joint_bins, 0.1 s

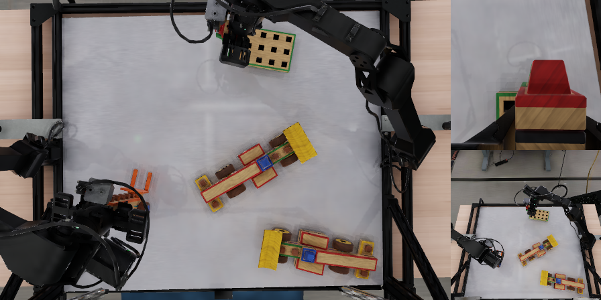R joints -34 135 128 -71 -5 -23, 274 -31 102, 4 23 -97, 98 -19 0, 31. L joints -31 90 82 -85 -11 -109, -109 221 174, 19 -8 -98, 22 98 -4, 31. Camera 0 -11 858, 0 0 -100, -1 -100 0

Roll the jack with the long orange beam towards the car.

138 128 129 128 136 162 0 128 140 141 133 128 163 0
